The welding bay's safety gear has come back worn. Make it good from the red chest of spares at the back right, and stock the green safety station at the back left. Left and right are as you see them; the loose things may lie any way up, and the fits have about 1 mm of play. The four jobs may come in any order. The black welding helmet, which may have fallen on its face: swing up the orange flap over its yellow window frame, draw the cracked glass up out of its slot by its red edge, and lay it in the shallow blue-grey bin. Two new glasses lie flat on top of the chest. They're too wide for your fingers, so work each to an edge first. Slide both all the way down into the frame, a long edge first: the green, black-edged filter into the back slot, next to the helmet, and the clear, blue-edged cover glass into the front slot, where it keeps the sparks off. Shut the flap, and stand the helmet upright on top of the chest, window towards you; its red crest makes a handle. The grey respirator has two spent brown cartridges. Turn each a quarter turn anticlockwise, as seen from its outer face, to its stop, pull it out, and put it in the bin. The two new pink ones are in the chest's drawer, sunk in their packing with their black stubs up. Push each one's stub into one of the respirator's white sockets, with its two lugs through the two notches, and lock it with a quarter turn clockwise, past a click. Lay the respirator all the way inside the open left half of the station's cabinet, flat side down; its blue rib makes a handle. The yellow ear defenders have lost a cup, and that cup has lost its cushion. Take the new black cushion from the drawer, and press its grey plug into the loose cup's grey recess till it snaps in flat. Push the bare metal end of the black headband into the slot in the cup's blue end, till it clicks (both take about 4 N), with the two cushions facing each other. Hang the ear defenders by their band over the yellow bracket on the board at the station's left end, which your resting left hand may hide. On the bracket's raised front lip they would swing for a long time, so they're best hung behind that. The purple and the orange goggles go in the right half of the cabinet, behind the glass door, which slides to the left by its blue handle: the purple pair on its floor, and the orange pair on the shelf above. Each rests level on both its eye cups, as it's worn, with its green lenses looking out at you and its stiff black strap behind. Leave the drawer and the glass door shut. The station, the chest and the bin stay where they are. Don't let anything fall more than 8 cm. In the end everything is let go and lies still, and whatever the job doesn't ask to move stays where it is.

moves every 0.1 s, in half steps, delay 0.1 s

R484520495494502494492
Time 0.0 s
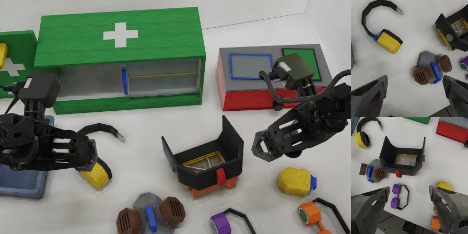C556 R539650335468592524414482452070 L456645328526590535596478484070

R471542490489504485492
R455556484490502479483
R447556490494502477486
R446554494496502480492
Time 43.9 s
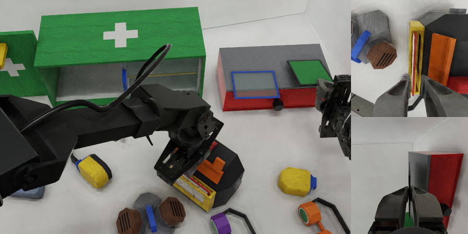C556 R581669395495532595498405532003 L506672334501600501564498577012

hold
L498514500
L498524500
L498530500
L498530498
L498528500
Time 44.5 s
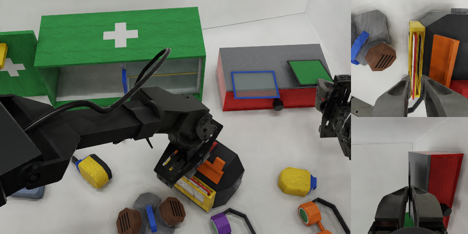C556 R581669395495532595498405532003 L506675334502600502564498577012

L498526498498498504500
L498526500
L498524498
L500522500
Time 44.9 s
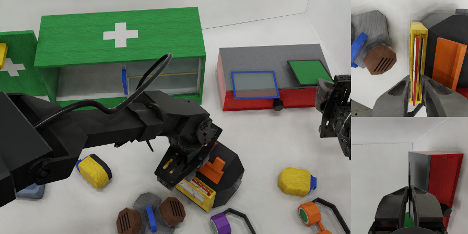C556 R581669395495532595498405532003 L506677334501600501564499577012

L498520500
L498516498
L498512498
L496510500
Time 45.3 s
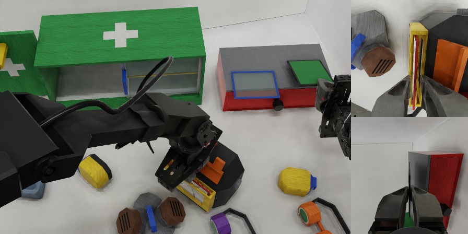C556 R581669395495532595498405532003 L506679334501600501564498577012

L496510500
L496510498
L498508498
L500504500500500500489
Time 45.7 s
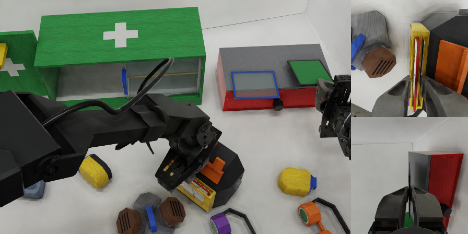C556 R581669395495532595498405532003 L505680334500600501563499577012

L500504500500500500488
hold
hold
hold
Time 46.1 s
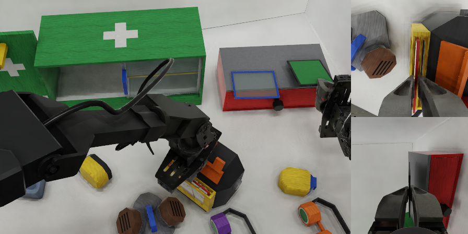C556 R581669395495532595498405532003 L505680334501600501563499577003

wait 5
L506492504502500498498
L509484509502500496498
L509470509
L509454509
L509436509
L507428509504500496498
L509424507504500494498
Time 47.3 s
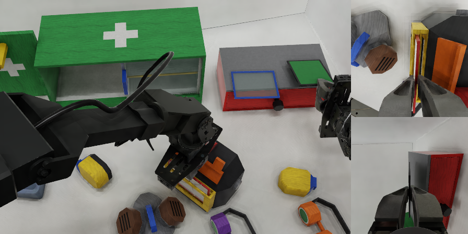C556 R581669395495532595498405532003 L505674334500600500563500578003

L509422507504500494498
L509420507504500494498
L509418507504500494498
L504430502502500498498
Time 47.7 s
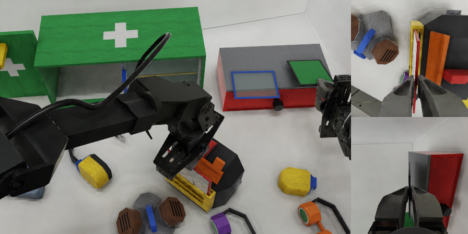C556 R581669395495532595498405532003 L505664334500600501563499578003

L502440500500502500498
L502460500
L506470502
L508478505
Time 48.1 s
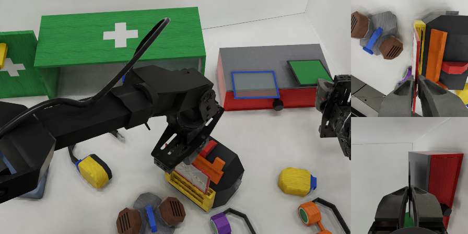C556 R581669395495532595498405532003 L504659333498600499563502578003

L510478505504500496498
L509478507
L509478507504502496498
L508484505
L506490502
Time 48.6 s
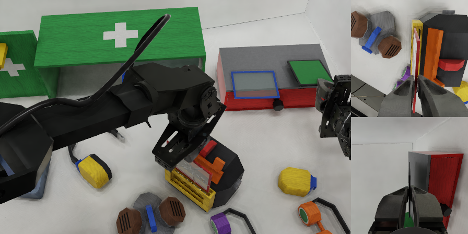C556 R581669395495532595498405532003 L505657334500600500563500577003

L502496502
hold
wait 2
L473490508508510503498
L447480516515520507498
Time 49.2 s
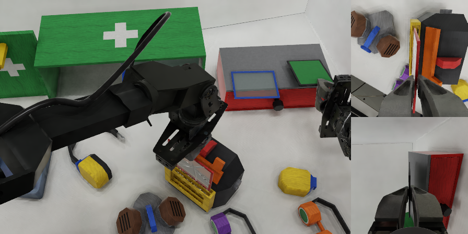C556 R581669395495532595498405532003 L505656334500600502565498576003

L402486522519530520498
L371496532520534528498
L353516535513530535498
L351528534507526539498
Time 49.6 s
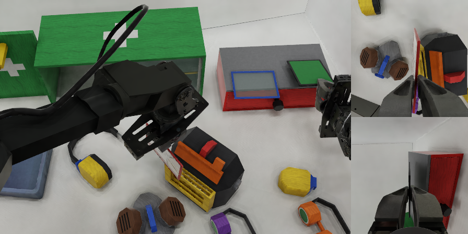C556 R581669395495532595498405532003 L487652340489598516580499560003

L349536530499524540498
L351536528495524542498
L349536528491520541498
L351536526487520543498
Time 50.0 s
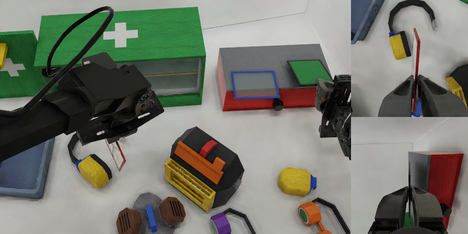C556 R581669395495532595498405532003 L463656346470593519586518547003

L351538526483518543498
L352542522477518542498
L352542522473516540498
L352542520469516538498
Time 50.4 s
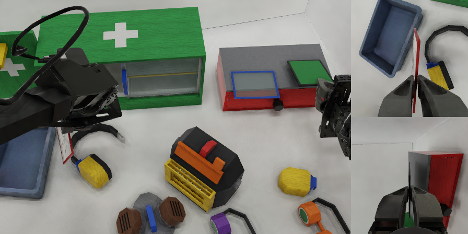C556 R581669395495532595498405532003 L439660353450585516584542534003

L358554517461518537498
L364562517455522537498
L396572516460520527498
L425578512466518519498
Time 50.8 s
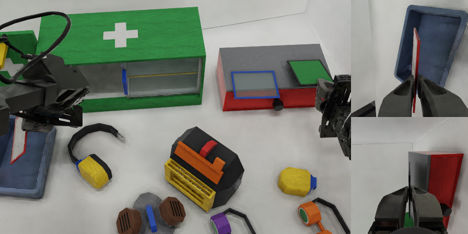C556 R581669395495532595498405532003 L417669357435576505576564511003

L458582505479510510498
L476584500490504505498
L486578497
L491572493
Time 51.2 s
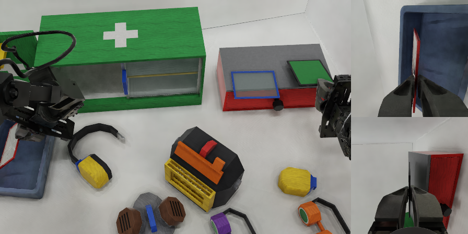C556 R581669395495532595498405532003 L412682359432573503573568501003

L491546491
L491524491
L491512491
L491510489
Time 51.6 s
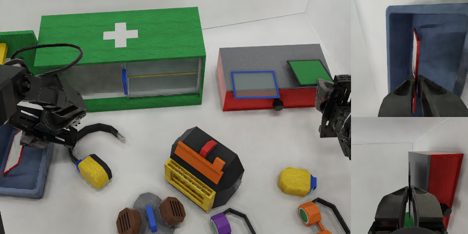C556 R581669395495532595498405532003 L412687359432573503573568500003

L491508489498496502520
L491508489498496502520
L493508491498498500515
L494504494
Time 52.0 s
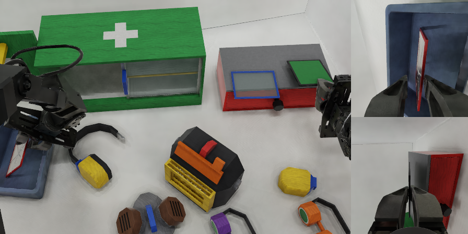C556 R581669395495532595498405532003 L411687358432573502573568501021

L496504494
L498502494
L498502496
L500502496
L500502496
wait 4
R479482488505486492498 L526474498
R460464475509474485498 L552450500
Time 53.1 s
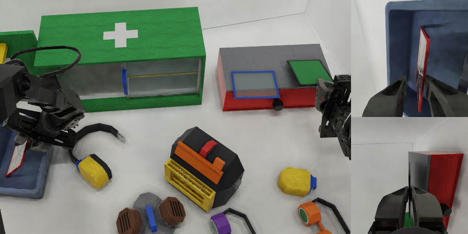C556 R580669394494532595496405531003 L411688357432573500573568502021

R427442454518456473498 L578422502510486497500
R405434438521442468498 L590410503523472492500
R383444427523434466498 L584410505537448483500
R376456420523430466498 L574416502548430478500
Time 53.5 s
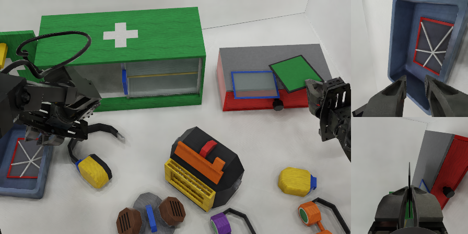C556 R565659384470525592471406516003 L424675355434575496573565520021

R372464416526428470498 L568420501548420474500
R374464416530428472498 L568422501544416471500
R374466416536428475498 L570420501539416469500
R374466414538426475498 L570418501537414469500
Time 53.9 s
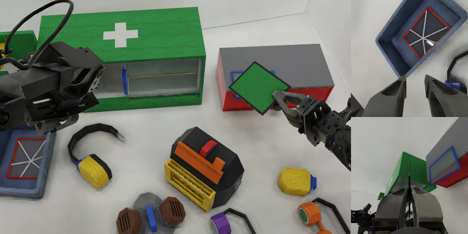C556 R542654369437518575453413482003 L435664353451586486556543570021

R375466412544424477498 L568416499529412466500
R376464414548422482498 L568414499525412464500
R378464418553420486498 L572414498515412463500
R380468420557420490498 L577414496509410461500
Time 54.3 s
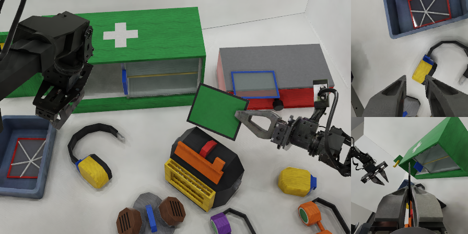C556 R520649351410512542462431439003 L446651350479595478513525596022

R393488429553424492498 L593420493497422462505
R405506436549426494498 L603426490489432463505
R429514454538444497498 L626442484488470471500
R448514468528458498498 L642456479494504479500
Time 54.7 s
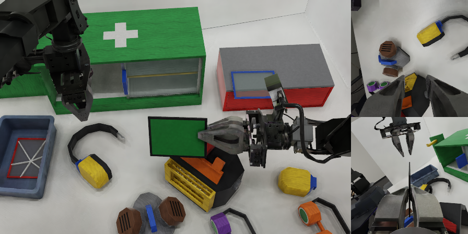C556 R504649338400509503493456411003 L462641348509595470475532592026

R471508484514476499498 L654474476495526486500
R486502497506490500498 L653488474493530489500
R494498504 L622494481493522491500
R496498504 L595494485495516492500
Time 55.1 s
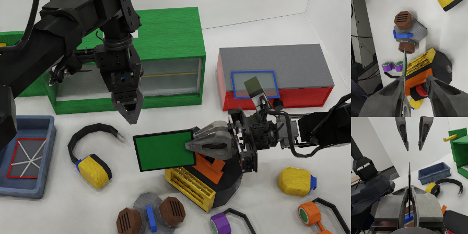C556 R501651336401510494502461408003 L486639343509593463490537592026

R496498504 L552492496498510494500
R496498506 L530490500500506496500
R498498504 L516492503
L514492503
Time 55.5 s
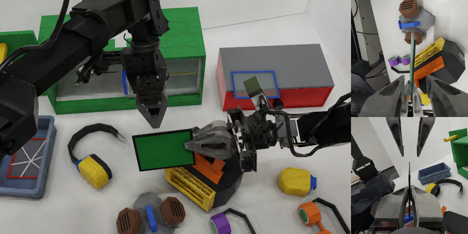C556 R501650336401510493502461408003 L491639342509592462493539592026

L512492503
L512490503
L510494501
L506496498
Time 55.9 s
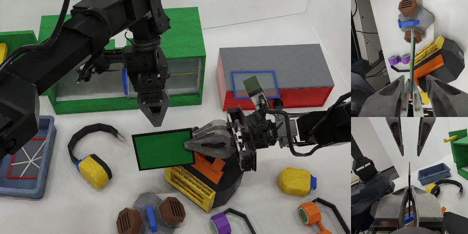C556 R501650336401510494502461408003 L492638342510592462494539592026

hold
hold
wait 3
L502512494
L503522490
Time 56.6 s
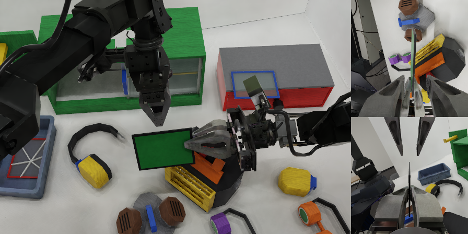C556 R501650336401510494502462408003 L492638342510592462495538592026

L501528486500500498500
L501524486
L499522486
L499516486
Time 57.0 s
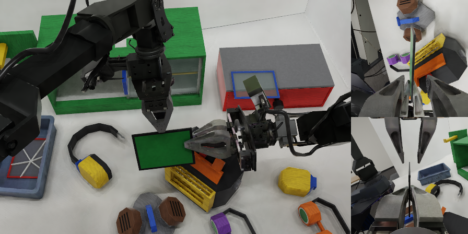C556 R501650336401510494502462408003 L493642341511592463494538592026

L499516488
L499514488
L499514488
L499512488
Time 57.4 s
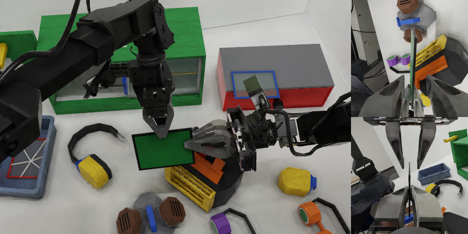C556 R501650336401510494502462408003 L494644340511592463494538592026

L497508492
L496504494
L496502494
L496502494
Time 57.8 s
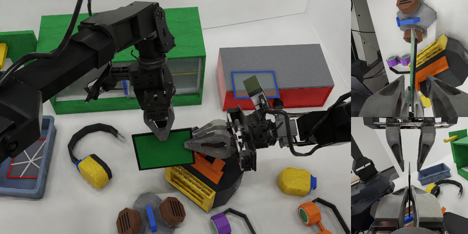C556 R501650336401510494502462408003 L494645340511592463494538592026

L496502494
L496502494
L496500496498500500474
L498498496498500500474
L498498498500500500486
